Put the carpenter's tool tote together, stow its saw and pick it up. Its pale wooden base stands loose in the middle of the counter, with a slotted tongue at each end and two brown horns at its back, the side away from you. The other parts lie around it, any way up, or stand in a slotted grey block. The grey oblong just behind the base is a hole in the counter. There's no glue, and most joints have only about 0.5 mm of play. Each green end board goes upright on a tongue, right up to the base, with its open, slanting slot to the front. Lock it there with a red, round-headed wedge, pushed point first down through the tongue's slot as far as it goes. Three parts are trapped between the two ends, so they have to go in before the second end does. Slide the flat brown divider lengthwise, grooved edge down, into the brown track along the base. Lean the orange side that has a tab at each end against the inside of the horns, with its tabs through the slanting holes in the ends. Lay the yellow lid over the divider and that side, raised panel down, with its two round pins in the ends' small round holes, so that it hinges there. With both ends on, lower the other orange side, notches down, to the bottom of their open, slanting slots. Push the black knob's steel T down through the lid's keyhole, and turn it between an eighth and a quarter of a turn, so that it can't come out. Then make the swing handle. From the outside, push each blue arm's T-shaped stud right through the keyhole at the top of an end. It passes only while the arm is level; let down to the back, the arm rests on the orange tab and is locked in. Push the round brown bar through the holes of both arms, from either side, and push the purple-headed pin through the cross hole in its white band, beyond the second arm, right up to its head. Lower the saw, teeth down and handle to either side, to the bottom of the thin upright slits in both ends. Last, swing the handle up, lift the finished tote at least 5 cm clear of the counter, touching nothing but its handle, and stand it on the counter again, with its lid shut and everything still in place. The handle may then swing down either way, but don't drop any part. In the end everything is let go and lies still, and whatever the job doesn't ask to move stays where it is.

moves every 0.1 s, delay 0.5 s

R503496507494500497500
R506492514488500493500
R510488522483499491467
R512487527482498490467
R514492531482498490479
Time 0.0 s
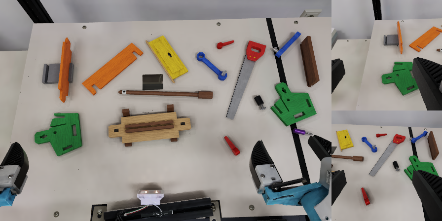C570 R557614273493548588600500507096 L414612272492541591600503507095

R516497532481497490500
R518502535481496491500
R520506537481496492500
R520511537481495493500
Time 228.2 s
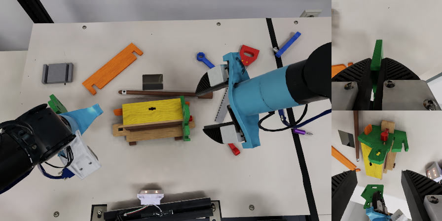C570 R516617291451587509517519403063 L443641286480594527417498444010

R497499497497500501500 L519502493501513498492
R497499497497500501500 L518502495500511498492
R497499497497500501500 L517502496500510498492
R498499498 L515502496500509498492
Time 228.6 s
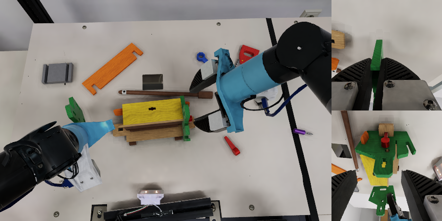C570 R514625295450587499509504400063 L449643283486594530407498463010

R499499498 L514503495500507498492
L513504494500507498492
L514504494499507499492
L513503495499506499492
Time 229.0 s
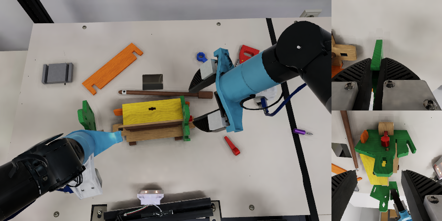C570 R513624295450586498509503400063 L453645281491594532403499475010

L510502497499505499492
L508501498500503499492
L507500497
L506500497
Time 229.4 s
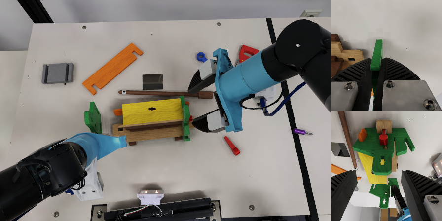C570 R513624295449586497509501400063 L456646280494594533402500482010

L506500498
L505500498
L504499499
L503499499
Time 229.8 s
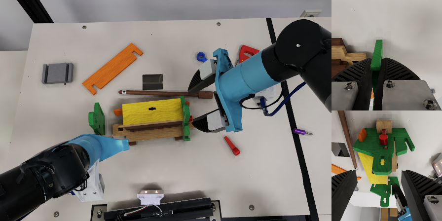C570 R513624295449586497508501400063 L458647280495594533401500486010

L503499499
L502499500
hold
hold
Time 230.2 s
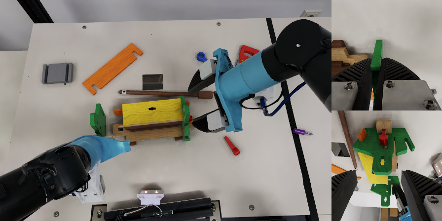C570 R513624295449586497508501400063 L458647280495594533401499487010

hold
hold
R497506498498499500487 L504501502
R493511497495498499487 L506503502500500499492
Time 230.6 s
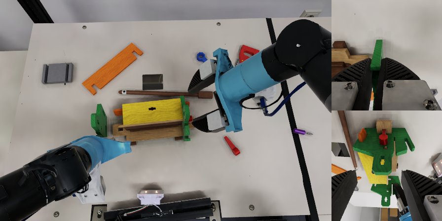C570 R513624295449586497508501400063 L459647279496594533401499488010

R494511497496498499493 L505503502
R493511497497498500500 L505503501
R494510498 L504502501
R494511499 L504502501501499499492
R494512500 L503501501
R495513501 L503501500
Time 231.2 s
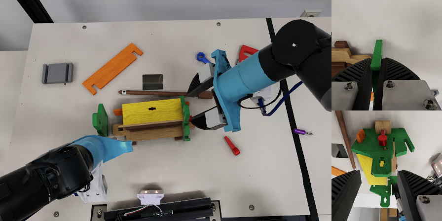C570 R512626294449586495509499400051 L460647280496594533401500488010

R495514503 L502502501
R495514504 L501502501
R496512506 L501502501
R497509506
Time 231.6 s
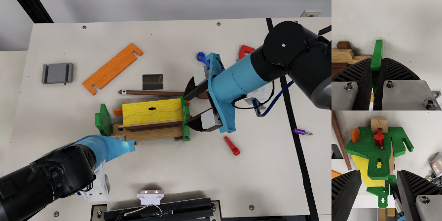C570 R510628293449586491511496401051 L461648280497594533401501487010

R499507506
R500506506
R500506505
R500505506502501499460
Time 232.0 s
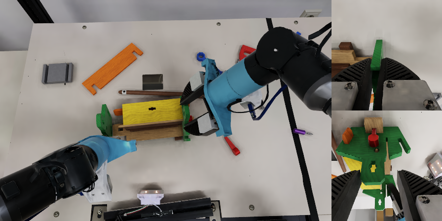C570 R509630292449586489512494401051 L462649280497595532401502486010

R500504504501501499460
R500503503501501500463
R500502501500500500469
R500502500500500499469
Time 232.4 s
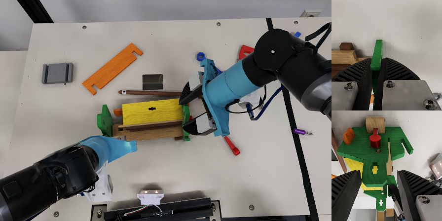C570 R508631292449586490511495401051 L462649280497595532401502486010

R500502500500500499469
R500502500
hold
hold
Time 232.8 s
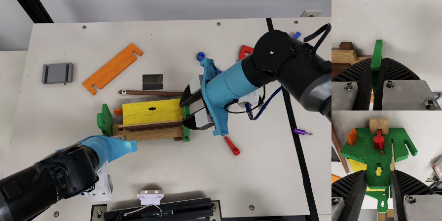C570 R508632293449586491510496401032 L462649280497594533401502487010

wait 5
L498500500501502499492
L498499501501503498492
L500499501501503498492
L503498501
L505498501
L505498501
L507498502500501497492
L510498502500502495492
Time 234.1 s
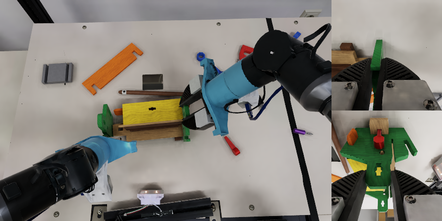C570 R508632293449586491510496401032 L462649280498594534401502488010

L510498502500502495492
L510498501500501496492
L512498501500501496492
L513498502500501496492
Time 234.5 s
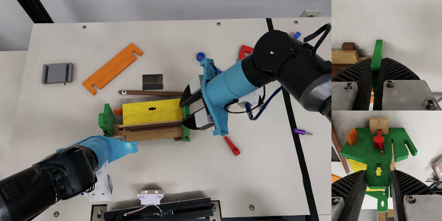C570 R508632293449586491510496401032 L463649280500594534401503490010

L515498502500501497492
L517498502501501497492
L515498502501501497492
L515499501500500498492
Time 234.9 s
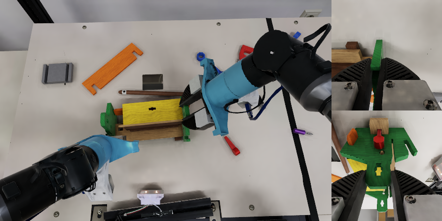C570 R508632293449586491510496401032 L464649281501594534401505491010

L516499501500500499492
L514499501
L514498501500500501492
L512498501500499502492
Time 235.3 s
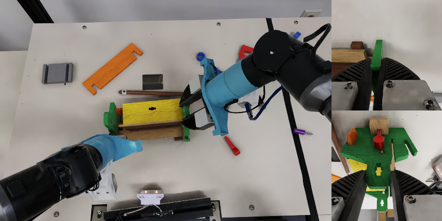C570 R508632293449586491510496401032 L466649281502594534401506491010

L509499501
L507499501
L506498501
L506498501
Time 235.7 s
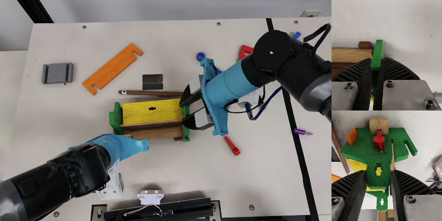C570 R508632293449586492510496401032 L470649281502594534401506490010

L506499500
L506498501
L506498501
L505499501
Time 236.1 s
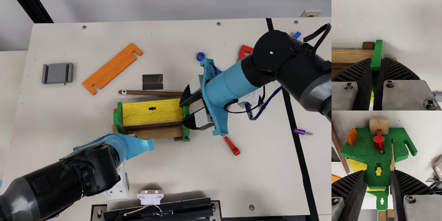C570 R508632293449586492510496401032 L471649282499594534401503489010

L505499501
L505499501
L505499501
L505499501
L504499500
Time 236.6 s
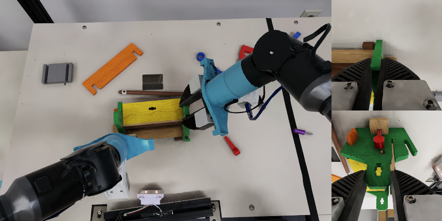C570 R508632293449586492510496401032 L471649282498594534401502489010

R500502499500500500516 L504499500500501499518
R500502499500499500516 L504499500500501499518
R500502499500499500514 L503499500500500499514
R501498500 L496501499
R501496501 L495501499
R501496501 L495501499
R501497502 L495501499
R501497502 L495501499
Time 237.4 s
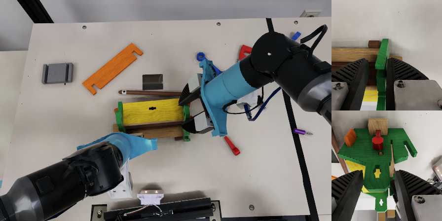C570 R508633293450586491510495401045 L474648282501594535401505490026

R500497502 L496501499
R506486502 L496490495
R513475503501501500500 L496479491
R516471502503502500500 L497475489
R515474500504503500500 L496476489
R515478502509498499500 L496486492
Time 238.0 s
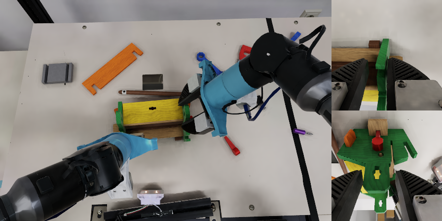C570 R508633293450586491511496401047 L474648282501594535401505490027

R516479505513492497500 L495493495
R516485503515486495500 L495497497
R515490500515482493500 L496498498
R514497496514480492500 L496498498
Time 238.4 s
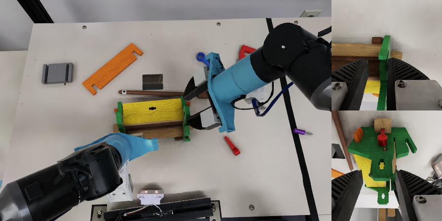C570 R511627294449586494510499401047 L474643280501594535401505489027

R513500494512479491500 L496498498
R513503492511478491492 L497499498
R513506490510477491492 L498499499
R512508488508476491495
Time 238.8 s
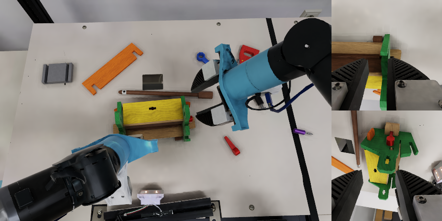C570 R515622296451587503518513402047 L474641279501594535401505489027

R511509487508476491500
R511510486507476491500
R512510486506476490500
R512511486506476490500
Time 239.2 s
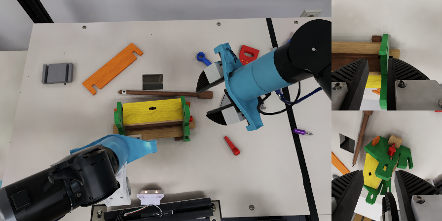C570 R520621296458590506540525412042 L474640279500594534401505489027

R512511486505476490500
R513511485505475491500
R513511486504475491500
R513511486504475491500
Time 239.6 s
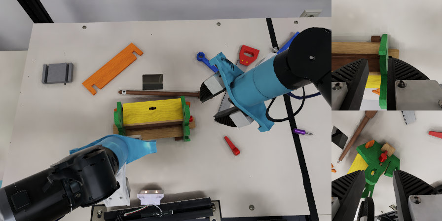C570 R523624293464593505563528427039 L473640279500594534401504489027

R513512486503475491500
R513512486503475491500
R513512488503475491500
R513512490504475491500
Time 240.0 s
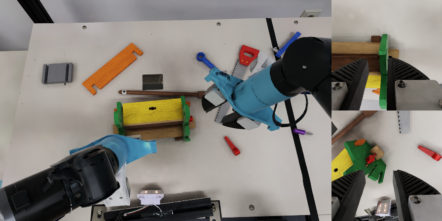C570 R526627290472596504581526448039 L473640279500594534401504489027

R513512492504475492500
R513513493504475492500
R512513496504475492500
R511514498505475492500
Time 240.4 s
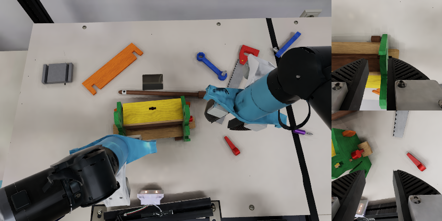C570 R530630287479598502594521473039 L473640279500594534401504489027

R511515498505475492500
R511517498504475492500
R511518498503476493500
R508513499502482495500
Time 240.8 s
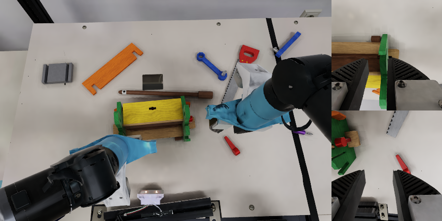C570 R534634284486599500599514500039 L473640279500594534401504489027

R506513499501487496500
R504513499500490496500
R504514499500491496500
R504514499499492497500
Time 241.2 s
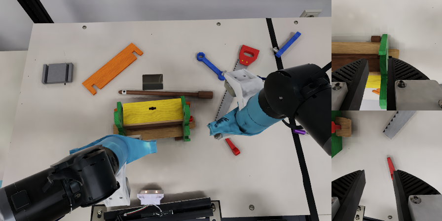C570 R537638284493600502596506527039 L473640279500594534401504489027

R504514499499493497500
R503514499499493497500
R504514499500493497500
R503511498500495498500
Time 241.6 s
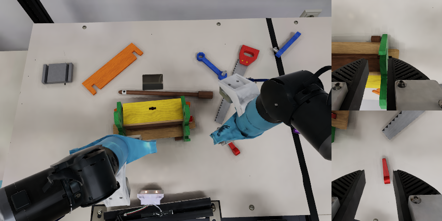C570 R539641284496600503591502541039 L473640279500594534401504489027

R502507499499497498500
R501505499
R501504499
R501503499
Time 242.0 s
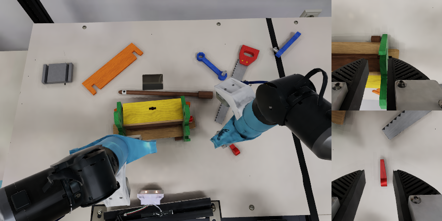C570 R540644283498600503588500547039 L473640279500594534401504489027

R501503500
R501503500
hold
hold
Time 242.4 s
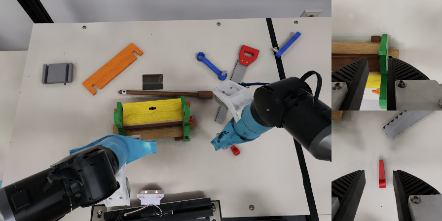C570 R540646283499600503587500549039 L473640279500594534401504489027

hold
hold
R500509500501499500492
R500516501501498500492
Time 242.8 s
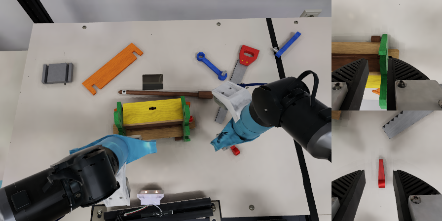C570 R540647283500600502587499550039 L473640279500594534401504489027

R500518500501498500495
R500517499
R500515500
R500513500
R500512499
R501511499
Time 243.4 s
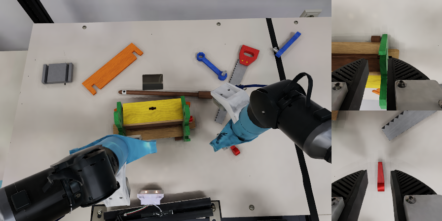C570 R540649283500600503586498551032 L473640279500594534401504489027

R501510499
R501510499
R501508499
R501506499
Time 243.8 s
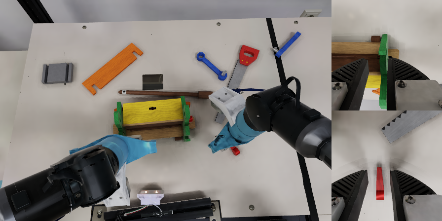C570 R540654284500600504586498551032 L473640279500594534401504489027

R501504498
R501504498
R501504498
R501504498499499500469
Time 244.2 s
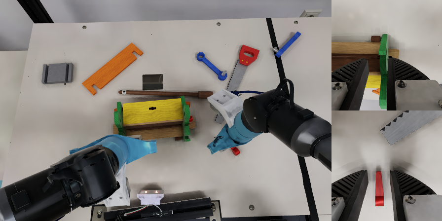C570 R540657284500600504586498551032 L473640279500594534401504489027

R501504498499499500469
R501504498499499500482
R502503498499499500492
R502503498499500500492
R502503498499500500492
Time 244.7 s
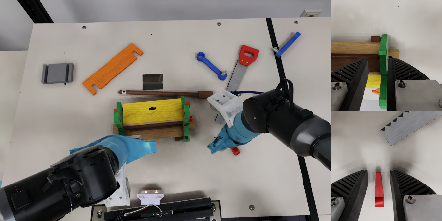C570 R540657284500600504586498552025 L473640279500594534401504489027

R502503498
R502503498
R502503498
R502503498
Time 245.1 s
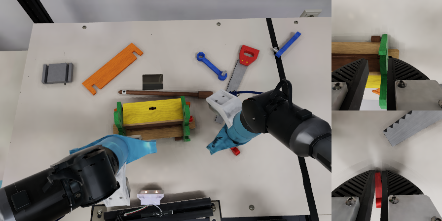C570 R539657284500600504585498553009 L473640279500594534401504489027

R502503498
R502503498
R502503498
R502503498
R502496498 L501485499503501499500
R502490498 L502470498506501498500
R502484498 L503458498509501497500
R501484499 L502468500508500498500
R501479501 L499467501510498496500
R501477501 L497464501511497495500
R501474501 L496456501513496494500
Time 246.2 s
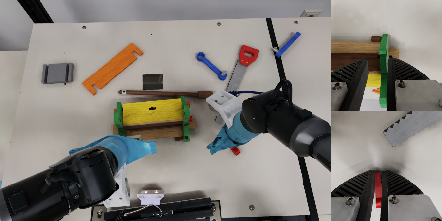C570 R539657284500600504585498553009 L474638278501594535401505490027

R493459503503506505492 L495451501516494491525
R485444506504512509492 L494448501518493488525
R476441506504517514492 L496450502518493484514
R469445504503520518492 L498453503518493483500
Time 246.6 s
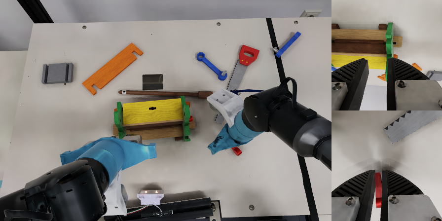C570 R540654283500600503585499553009 L475627277505590543401510491027

R465453501501519520492 L499460503517494482500
R463456500499519521492 L499466503516494481500
R461459501498518521492 L497472504515494481500
R461460501498517521492 L497476505515494481500
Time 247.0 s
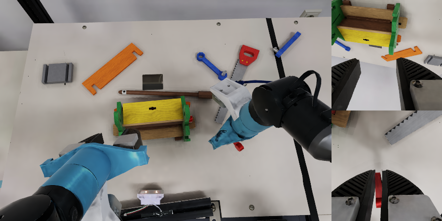C570 R537643285496600506587500549009 L474612276512581557403522489050

R472470500498512516492 L499483504511495486500
R471471500498511516492 L509491503510499485500
R467469500497512518492 L518498501510502483500
R465468502496512519492 L525513501508505486500
